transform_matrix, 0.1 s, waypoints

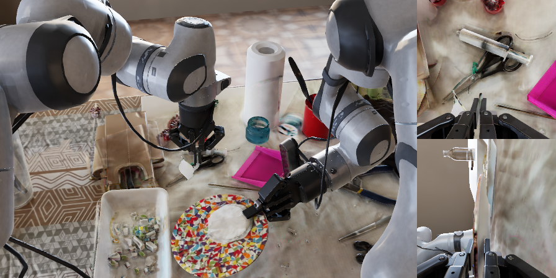R 372 -133 71, -29 93 -23, 3 -23 -97, 16. L 578 -52 65, -1 -1 -100, -10 -99 1, 6. Camera -349 82 887, 76 -13 -63, -17 -99 0
right matrix: 0.955 0.033 -0.294 0.372 0.293 -0.231 0.928 -0.133 -0.038 -0.972 -0.231 0.071; gripper: 0.016
left matrix: 0.995 -0.104 -0.009 0.578 -0.104 -0.995 -0.010 -0.052 -0.008 0.011 -1.000 0.065; gripper: 0.006

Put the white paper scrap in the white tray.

right matrix: 0.958 0.034 -0.286 0.375 0.288 -0.123 0.950 -0.141 -0.003 -0.992 -0.127 0.093; gripper: 0.000
left matrix: 0.910 -0.415 -0.001 0.551 -0.415 -0.910 -0.001 -0.011 -0.001 0.002 -1.000 0.074; gripper: 0.000
